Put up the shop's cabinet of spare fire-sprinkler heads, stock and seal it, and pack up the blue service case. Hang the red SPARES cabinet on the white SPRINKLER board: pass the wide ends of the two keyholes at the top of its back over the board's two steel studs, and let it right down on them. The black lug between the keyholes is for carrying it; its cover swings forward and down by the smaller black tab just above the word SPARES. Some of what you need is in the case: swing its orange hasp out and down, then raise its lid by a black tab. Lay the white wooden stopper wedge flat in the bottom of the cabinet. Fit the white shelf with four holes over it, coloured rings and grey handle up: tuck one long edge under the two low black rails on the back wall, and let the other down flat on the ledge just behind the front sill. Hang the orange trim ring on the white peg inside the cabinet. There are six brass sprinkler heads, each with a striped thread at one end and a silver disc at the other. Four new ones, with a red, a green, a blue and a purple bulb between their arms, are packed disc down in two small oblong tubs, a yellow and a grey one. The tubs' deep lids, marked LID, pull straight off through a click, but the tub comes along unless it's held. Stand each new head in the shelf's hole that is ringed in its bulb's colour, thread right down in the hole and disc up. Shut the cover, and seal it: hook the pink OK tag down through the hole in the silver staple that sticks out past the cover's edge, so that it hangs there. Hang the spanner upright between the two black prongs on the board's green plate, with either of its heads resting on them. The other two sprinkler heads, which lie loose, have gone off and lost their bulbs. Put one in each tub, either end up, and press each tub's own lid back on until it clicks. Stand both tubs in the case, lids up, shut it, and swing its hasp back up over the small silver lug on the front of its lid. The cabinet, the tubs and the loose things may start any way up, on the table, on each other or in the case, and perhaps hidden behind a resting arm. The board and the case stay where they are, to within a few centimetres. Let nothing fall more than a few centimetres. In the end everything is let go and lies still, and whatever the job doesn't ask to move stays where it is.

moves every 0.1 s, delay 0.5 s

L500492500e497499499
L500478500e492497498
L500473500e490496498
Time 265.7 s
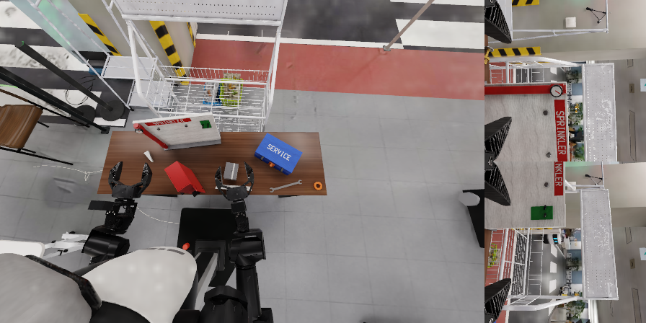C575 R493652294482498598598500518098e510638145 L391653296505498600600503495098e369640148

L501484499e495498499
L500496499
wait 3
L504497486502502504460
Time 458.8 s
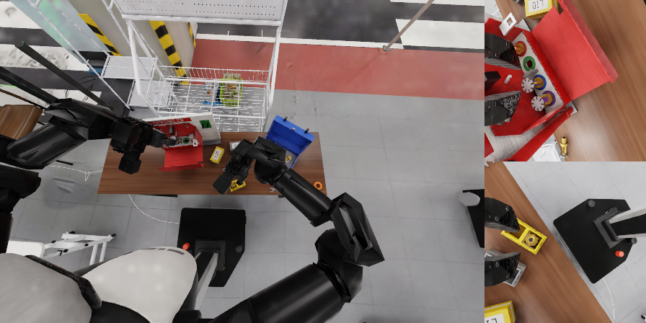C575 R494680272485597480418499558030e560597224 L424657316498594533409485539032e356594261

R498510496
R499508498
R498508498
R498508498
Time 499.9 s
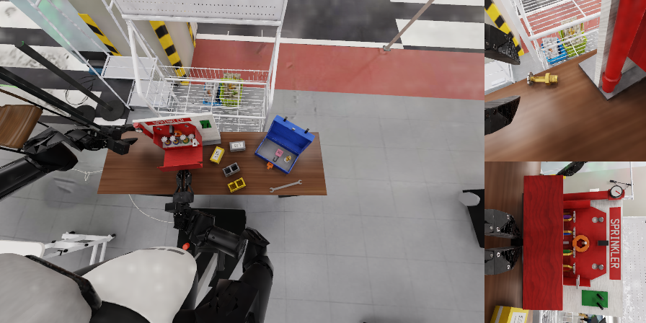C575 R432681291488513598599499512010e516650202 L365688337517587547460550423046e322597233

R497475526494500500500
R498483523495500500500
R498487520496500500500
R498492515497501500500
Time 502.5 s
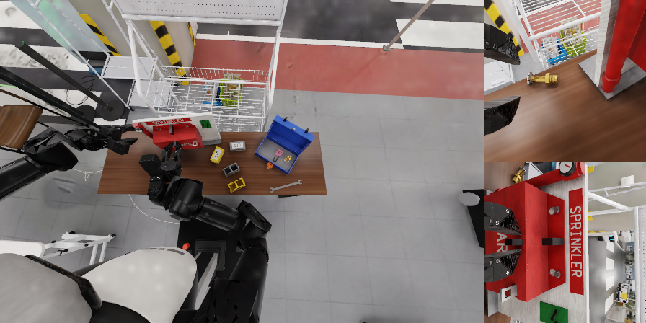C575 R430657311490541591599500511023e512645220 L365688337517587547460550423047e322597233

R501500491
R500500491
R501499492e498504490
R501499492e498505489
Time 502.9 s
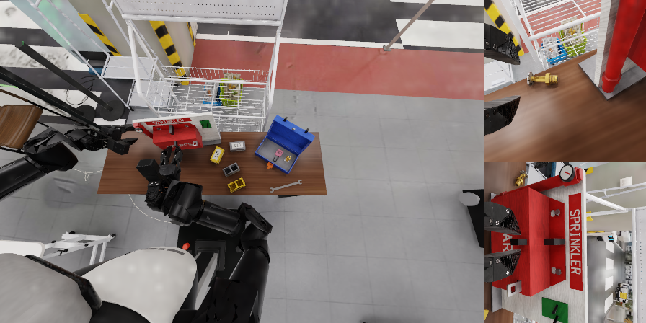C575 R430656307490541591599500511023e513646218 L365688337517587547460550423047e322597233

R500500495
R499501498
hold
hold
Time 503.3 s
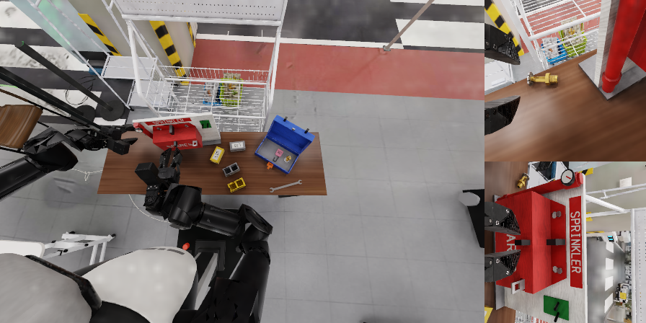C575 R431655304490541591599499511023e513646217 L365688337517587547460550423047e322597233

hold
hold
L502510506
L504517511
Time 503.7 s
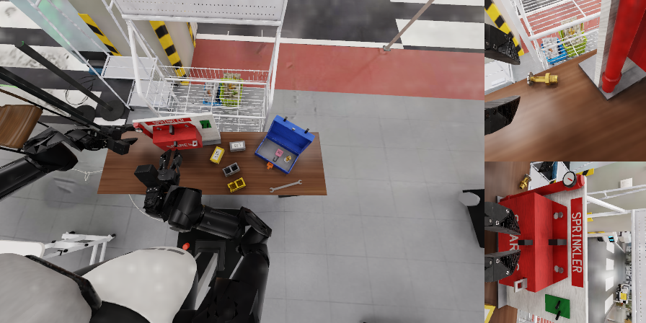C575 R430655303490542590599500511023e513647215 L365688337517587547460550423047e323598234

L504519510
L499511506
L499509504
L500510505
L502511504
L500508504
L500506503
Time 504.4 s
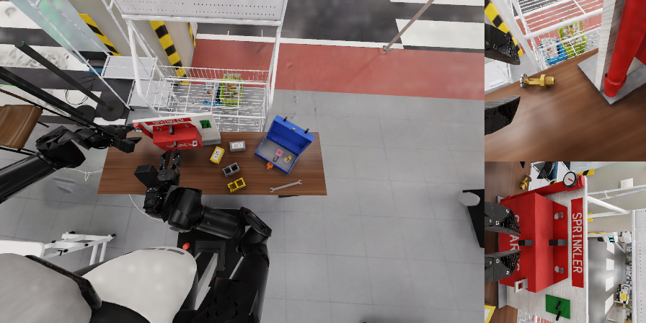C575 R430655303490542590599500511023e513647215 L367694341517586547460550423047e327600238

L500506503
L501507502
L501508502
L500505501
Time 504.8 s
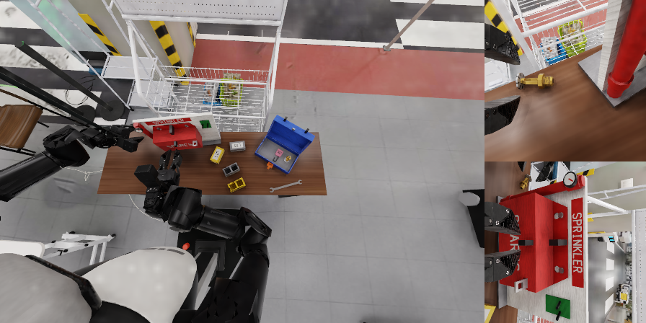C575 R430655303490542590599500511023e513647215 L367697343517586547460550423047e329602240

L499502500500500500460
L499502500500500500460
L499501499499500500463
L499501499499500500473
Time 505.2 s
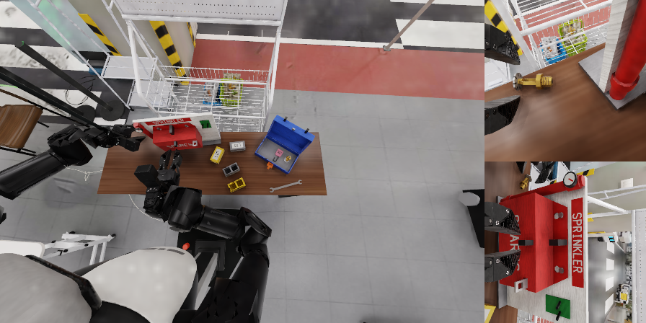C575 R430655303490542590599500511023e513647215 L368699344517586548460550423047e331603241

L500501499500500500473
L500501499500500500473
hold
hold
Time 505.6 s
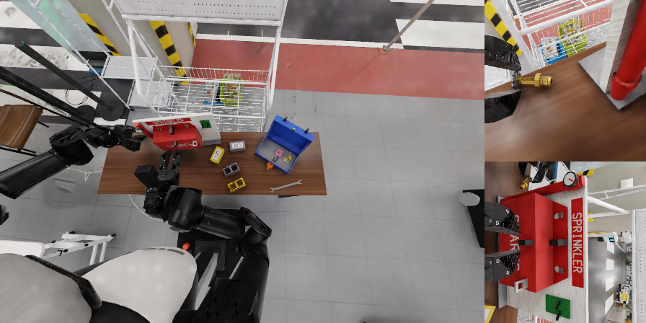C575 R430655303490542590599500511023e513647215 L368700344517586548460550423028e331603241

hold
hold
R512498494496495500509 L500486499
R523497488492490500509 L500471499
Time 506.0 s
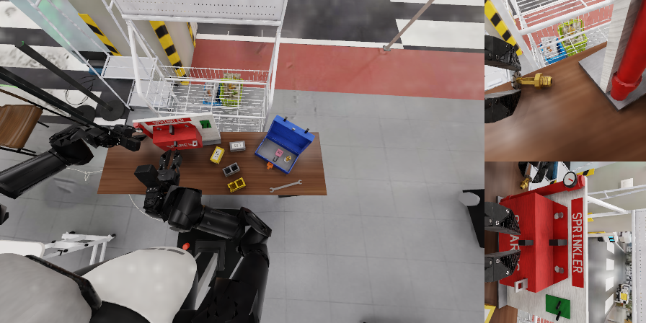C575 R430655303490542590599500511023e515646215 L368700345517586548460550423028e330602241

R527492492495492500507 L500465505
R524492492496492500500 L504462505
R523495489494491500500 L505461502501500498490
R527493491494491499500e532484496 L506458503501500497490
R517494497497495499500e517491497 L503472504
R517495497497496500500 L505472503502499498490
R518497489494492500500 L505466499
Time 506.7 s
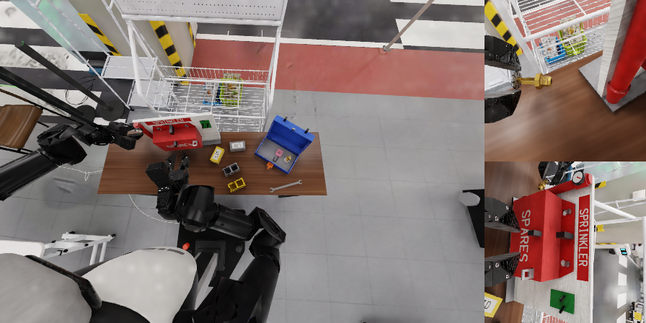C575 R438654299479550584597502523031e525643214 L368691343516587546460549423028e328599239

R527494492495492499500 L507457502501500497490
R518495496497495499500 L506470503
R518495497497495499500 L504470502
R519495491494492500500 L505465499501500498490
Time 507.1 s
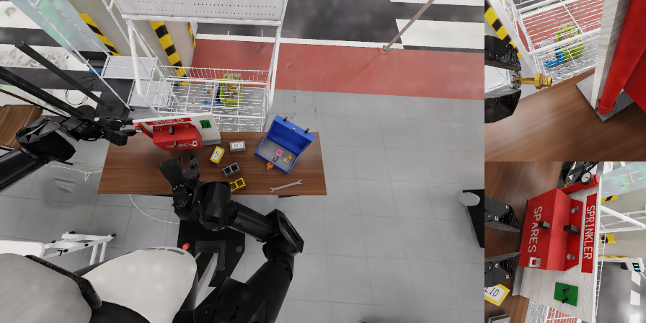C575 R445653294468558575593505536031e537636213 L370679342519587545461549422028e324595237

R527494493495492498500 L507457502502500497490
R519496497497495499500 L504470502
R519496496497495499500 L505470501501499498490
R520497490494492499500 L505465499
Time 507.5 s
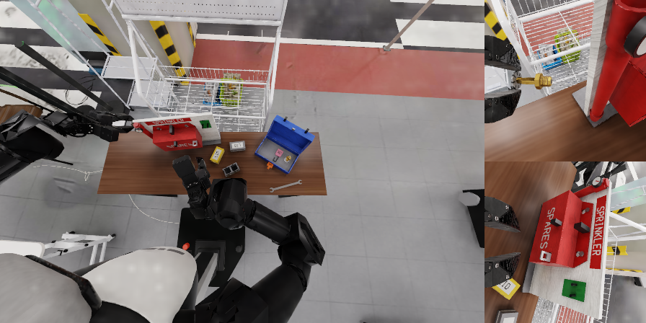C575 R453652290460564566589509545031e548628212 L372667341521587545462549422028e322591235

R526496492494492499500 L506457502502500497490
R518496497497495499500 L505469502502500497490
R510499501 L506471500501499497490
L511467496500500496490
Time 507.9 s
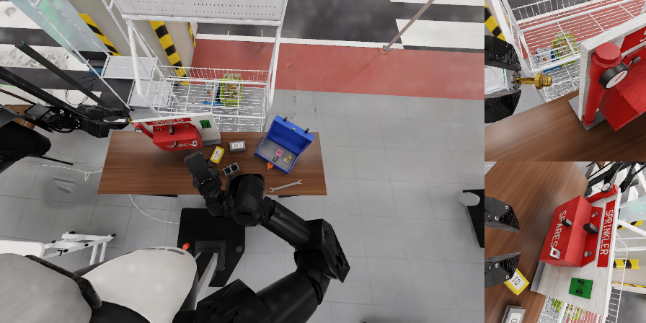C575 R460650286454569556583512554031e557618210 L374656339523587544464550421028e321588234

L512459497501500496490
L507471499
L514478495501500495490
L523479488500499491490
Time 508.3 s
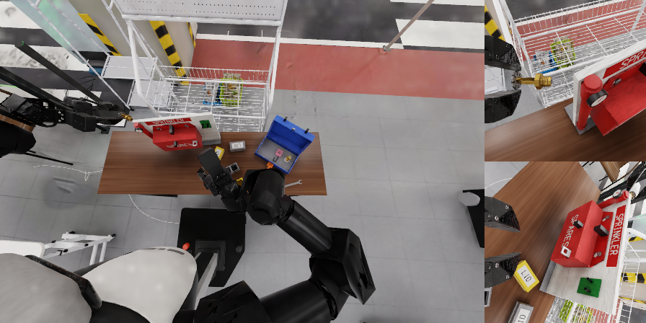C575 R467649284451572549579514559031e562610208 L376645339526586545466551421028e320585233

L527475488500499490490
L517483493500500494490
L518489492501500493490
L526492487500499490490
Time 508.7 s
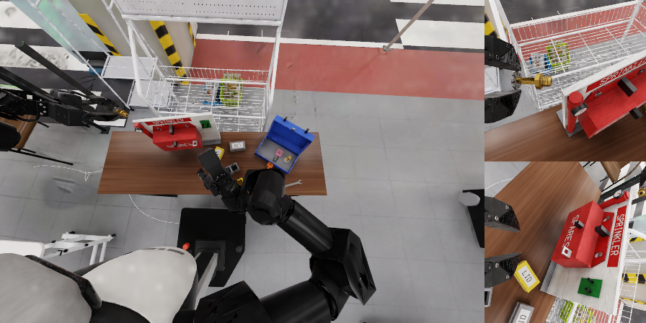C575 R467649284451572549579514559031e562610207 L382634336531585543469552420028e319583232

L531494483499500489490
L521495489499500493490
L519496490499499493490
L527495487499499490490
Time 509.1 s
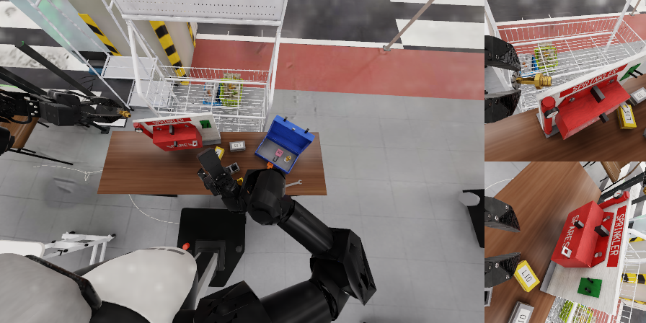C575 R467649284451572549579514559031e562610208 L390628332540581543475554420028e319582231

L531497483499500489490
L520497489500500493490
L519497489500499493490
L526496486499499490490
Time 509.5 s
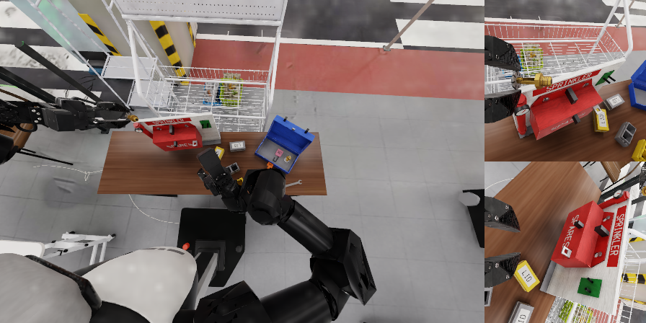C575 R467649284451572549579514559031e562610208 L400627326550576541483555418028e318583229

L531498482498500489490
L520497490499500493490
L520497489500500493490
L528496486500499490490
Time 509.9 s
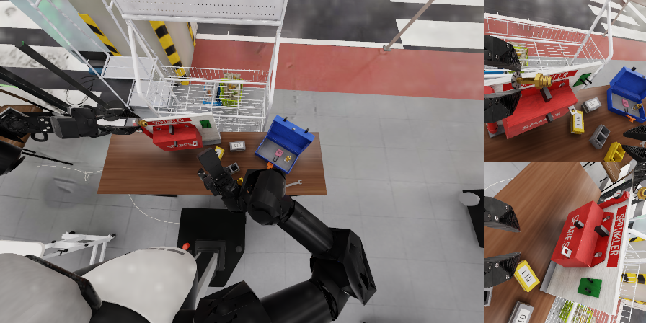C575 R467649284451572549579514559031e562610208 L412626320560569541493555417028e317585228

L532498481498500489490
L521497488499500493490
L521499489500500493490
L528500486499500490490
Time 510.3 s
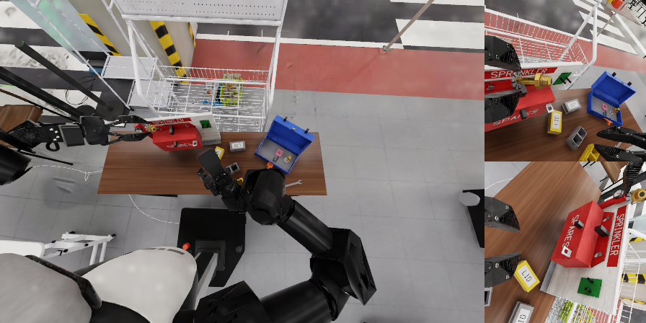C575 R467649284451572549579514559031e562610208 L422626314569561539500554416028e317587228

L533503481498501488490
L521502488499500492490
L518510489499500494490
L523515488499500492490
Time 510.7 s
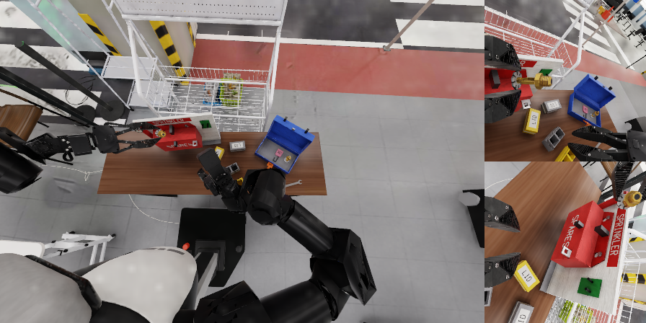C575 R467649284451572549579514559031e562610208 L431626309575553539507552415028e318589228

L526523483498500491490
L516514490499500495490
L510519494498500497490
L510525497500499496490
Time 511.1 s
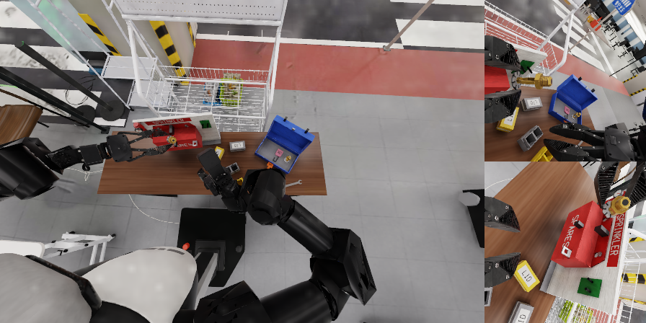C575 R467649284451572549579514559031e562610208 L443628303582542539515549414028e319594229

L512535493499500496490
L508523496499500497490
L505523498499499498490
L507527499500499497490
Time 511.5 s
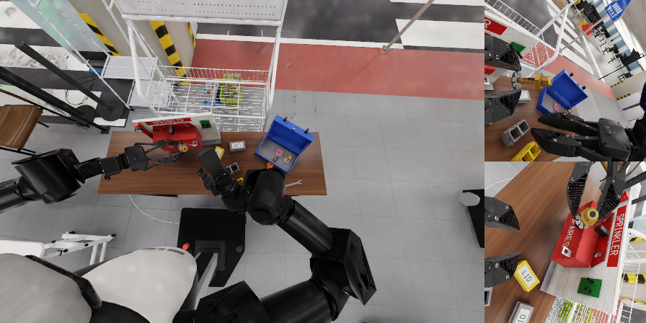C575 R467649284451572549579514559031e562610208 L450635298586536537518546413028e321599230

L508534496498500497490
L505524499
L503519500500499499490
L504516500501499498490
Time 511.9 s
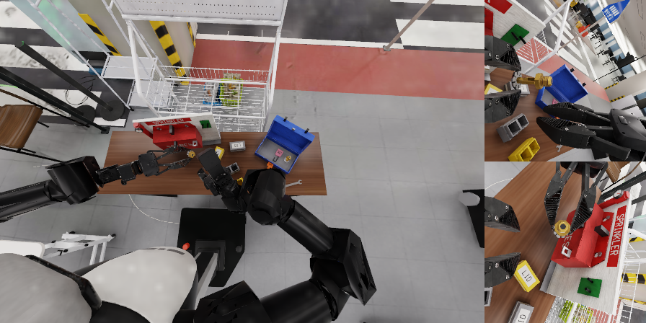C575 R467649284451572549579514559031e562610208 L454646296587531537521545413028e324607230

L504518499
L503513501500499499490
L503509501
L502508501500500499490
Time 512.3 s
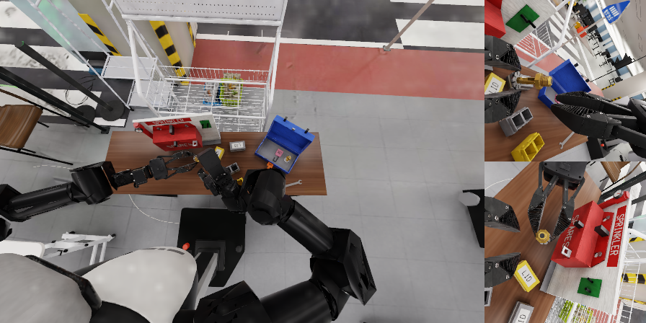C575 R467649284451572549579514559031e562610208 L457657294588529537523543413028e327612231

L502506501
L501506502
L502505501500500499490
L502505502
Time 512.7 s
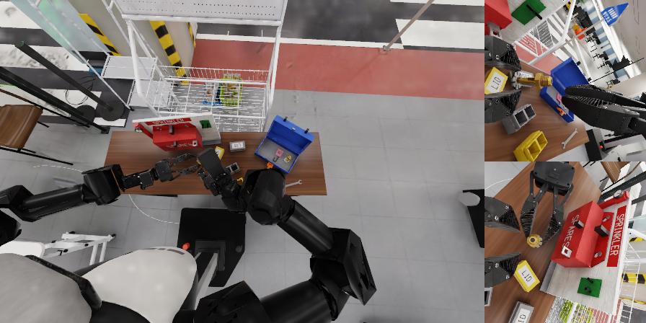C575 R467649284451572549579514559031e562610208 L458663293589528537524542412028e329616231

L501504502
L500500502
L500499502
L500498503
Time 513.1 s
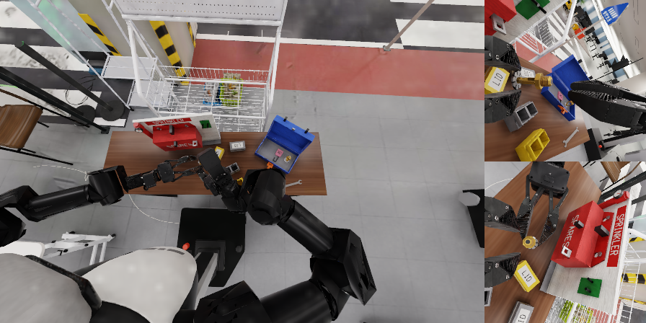C575 R467649284451572549579514559031e562610208 L459666293589527537524541412028e330617231

L500498503
L500498503
L500498503
L500498502
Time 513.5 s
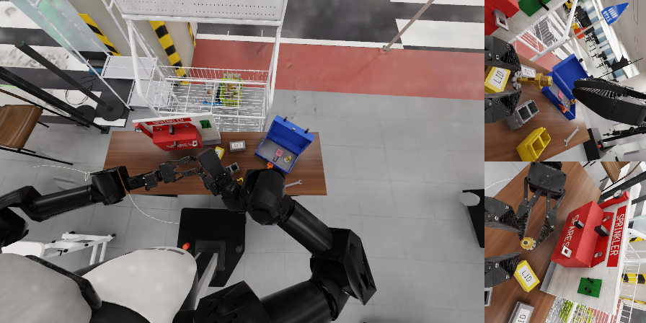C575 R467649284451572549579514559031e562610208 L459667293589526537524541412028e331618231

L500498502
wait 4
R496506504501501500500
R493511508502502499500
R490513505501502500500
R492510505
R494509504501501500500
R495505502
R495505500
R495505501
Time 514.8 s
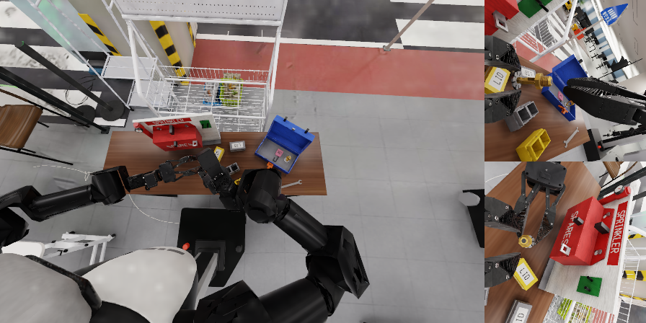C575 R466653287453571552581511558031e560613209 L459667293589526537524541412028e331618231

R495506502
R495506503
R495504502
R497502500499500501468
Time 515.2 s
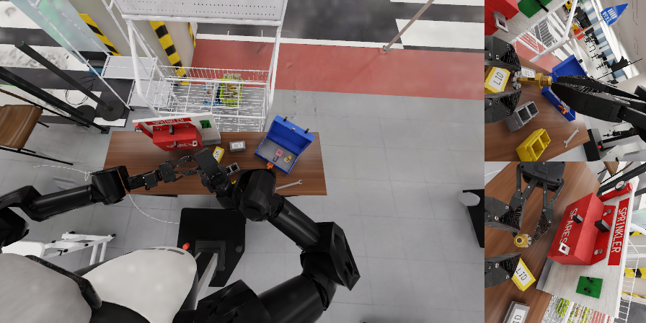C575 R464655288454571553581510557031e558617209 L459667293589526537524541412028e331618231

R498501500500500500468
R499501499500500500478
R500500500500500500486
R500500500500500500486
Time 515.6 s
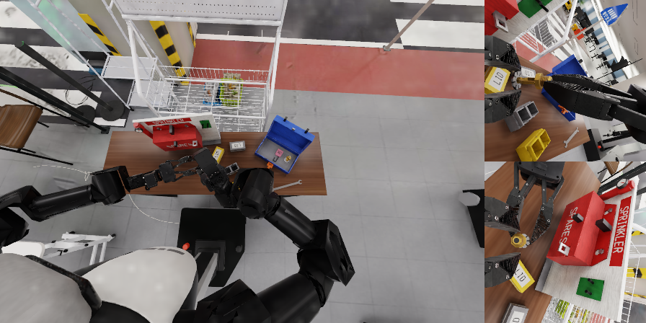C575 R463657289454571553581511557031e556618210 L459667293589526537524541412028e331618231

R500500500500500500486
hold
hold
hold
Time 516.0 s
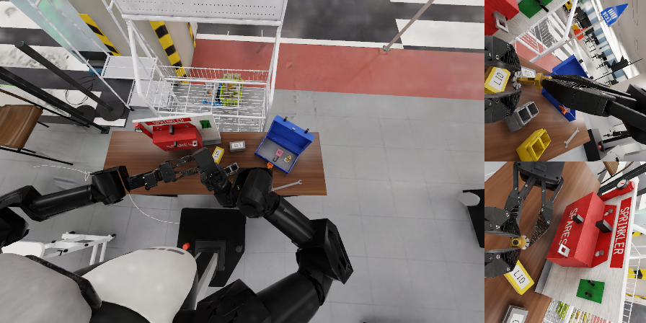C575 R462657289453571553581511557015e556619210 L459667293589526537524541412028e331618231

hold
L500500500500500499516
L500500500500500499516
L500500499500500500514
L500502499500500501506
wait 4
L490498496
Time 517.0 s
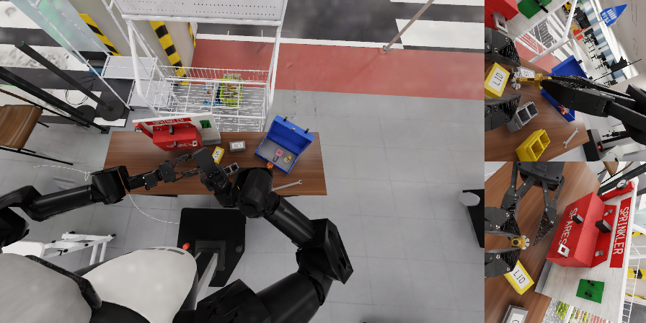C575 R463657289453571553581511557015e556619210 L459667293589526537524541412042e331618231

L480495492
L471496491
L468496489
L474498492
R509505500500495498490 L475505498
R519509501500490497490 L471510502
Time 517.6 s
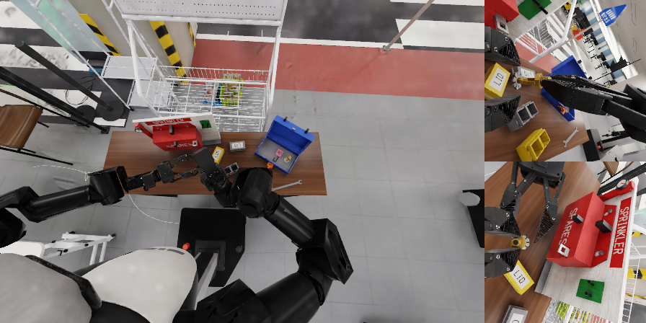C575 R463657289453571553581511557015e556619210 L455666292589526537525542413042e328616228

R524508503500491496490 L466515507
R524508502500491496490 L467513507
R524508502500489497490 L466513506
R524508502500490496490 L467514506
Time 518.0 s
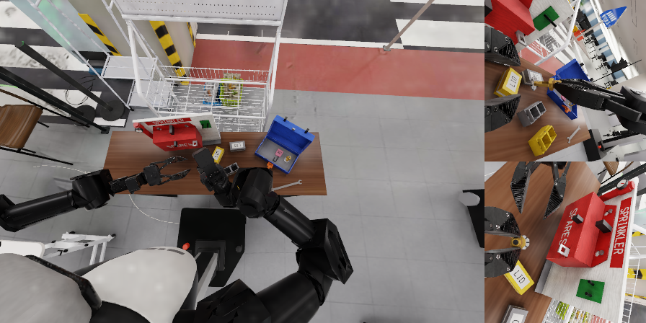C575 R463658289452571551579511560015e557617210 L445664289590525536524542412042e322611223

R522509501500490496490 L467514507
R522509501500489497490 L466514507
R522508502500490497490 L467514507
R522509501499490496490 L466514506
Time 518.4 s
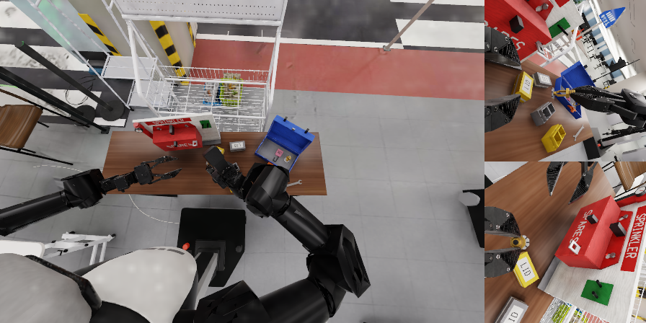C575 R473662290448574543569507572015e562610207 L431668292590525536524542412042e319609220

R523509501499489496490 L465513506
R522507502500490497490 L466514507
R521508502500490497490 L481509504
R520509502500490497490 L495504501
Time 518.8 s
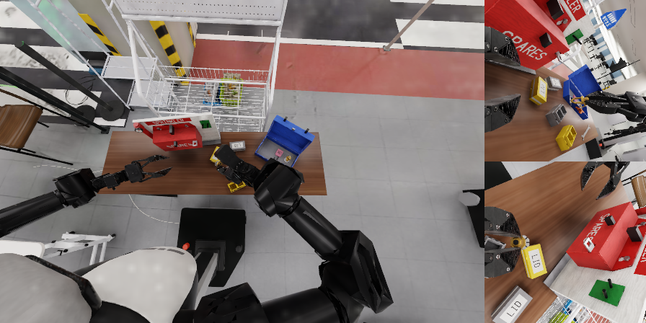C575 R482666290445576534557504582015e565603205 L419673294590525537524542412042e318609218

R517508502500492497490
R514507501500494498490
R507503501500497499490
R504504501
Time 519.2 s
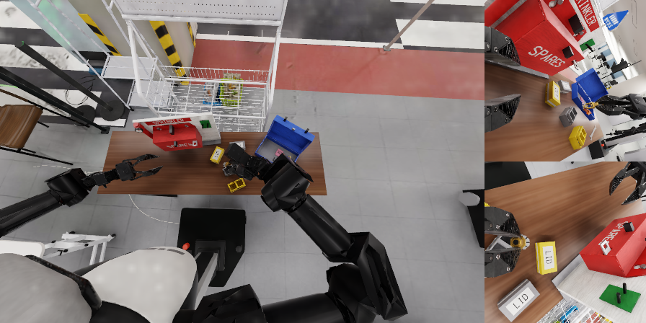C575 R491669290444579525542502591015e567599205 L407677297589526537524542413042e318609217

R502506500500499500490
R501507500
R501508499500498500490
R500507499
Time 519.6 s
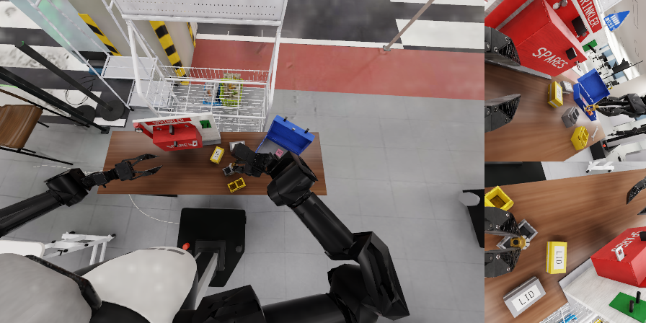C575 R496672291445581520534500594015e567598205 L407677296589526537524542413042e318609217

R500508499
R500506499
R500503499
hold
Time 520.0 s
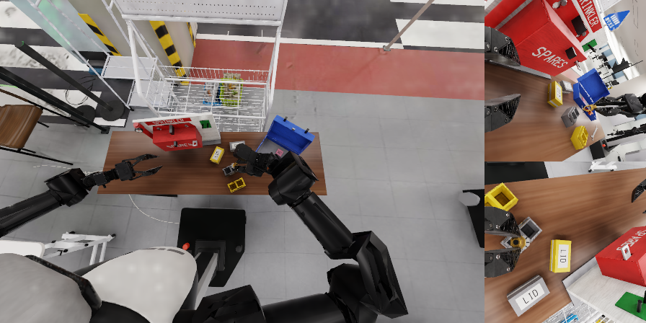C575 R497675292445581519533500594015e567599205 L407677296589526537524542412042e319609217

hold
hold
hold
hold
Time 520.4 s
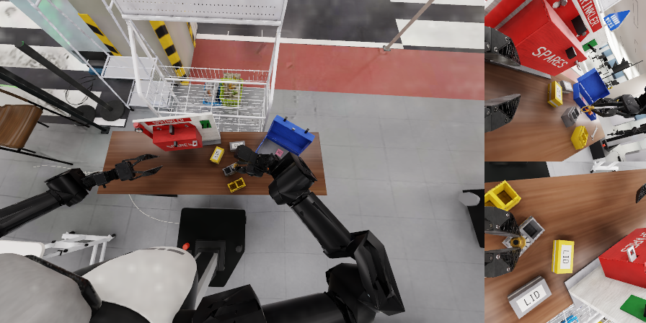C575 R498677291445581519532500595015e566600205 L407677296589526537524542412042e319609217

R498504499500499500490
R498507500
R498510499499499499490
R498510499
R500505500
R504501500
R505500500
R506501499
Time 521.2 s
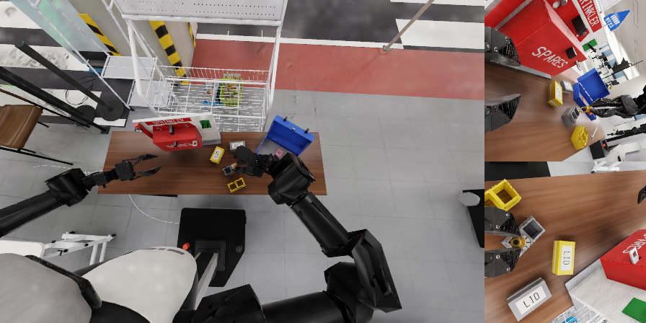C575 R497680291446582518531500595015e566601205 L407677296589526537524542412042e319609217

R502502500499500497490
R500503501498500494490
R494502502499499494490
R493502503499499494490
